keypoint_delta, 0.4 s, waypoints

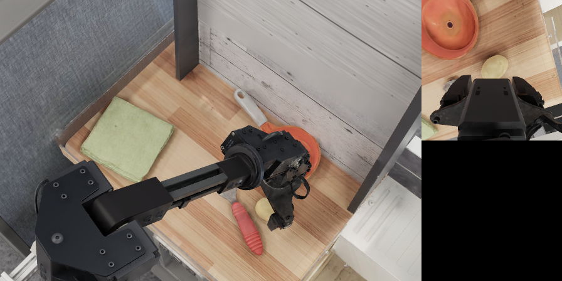R 73 783 283, -5 100 0, 41 2 -91, 56. Camera 837, 0 90 43, 100 0 0

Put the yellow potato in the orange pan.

R508530500506501500503499498
